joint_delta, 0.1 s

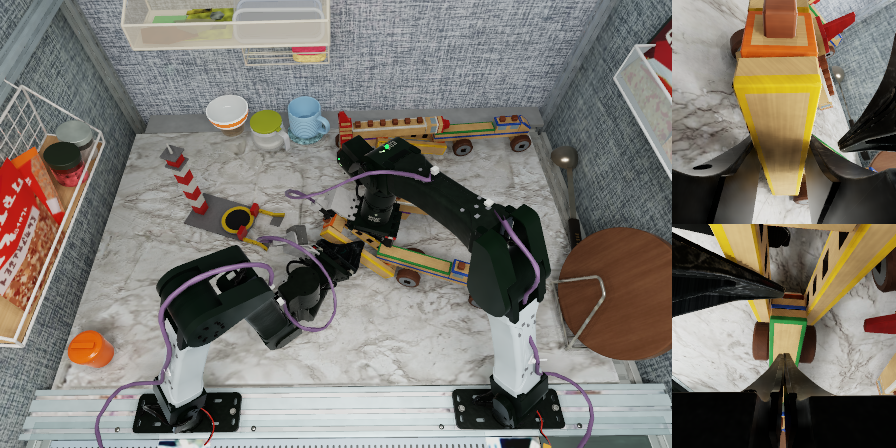R joints 36 118 106 -75 -4 -39, 313 -88 108, -1 9 -100, 97 -26 -3, 0. L joints -53 116 31 82 -28 -55, 320 -19 81, 91 -41 -5, -21 -56 80, 32. Camera -117 3 859, 54 1 -84, -1 -100 -2

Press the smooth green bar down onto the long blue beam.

R486474484502482491500 L500500500500500500468
